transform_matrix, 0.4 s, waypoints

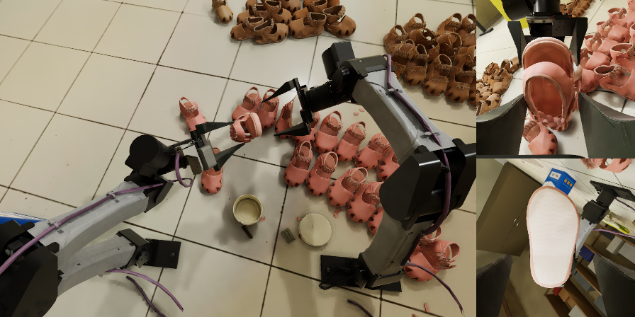R 359 -38 214, -14 86 -48, -74 -42 -53, 86. L 295 49 233, 37 -92 11, -77 -37 -52, 53. Camera 58 3 722, 34 7 -94, 9 -100 -4
right matrix: 0.657 -0.740 -0.142 0.359 -0.284 -0.418 0.863 -0.038 -0.698 -0.526 -0.485 0.214; gripper: 0.086
left matrix: -0.516 -0.771 0.373 0.295 -0.109 -0.373 -0.921 0.049 0.850 -0.516 0.109 0.233; gripper: 0.053

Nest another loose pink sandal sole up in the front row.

right matrix: 0.632 -0.757 -0.168 0.349 -0.227 -0.388 0.893 -0.036 -0.741 -0.526 -0.417 0.233; gripper: 0.087
left matrix: -0.523 -0.758 0.390 0.298 -0.112 -0.392 -0.913 0.052 0.845 -0.522 0.120 0.238; gripper: 0.014
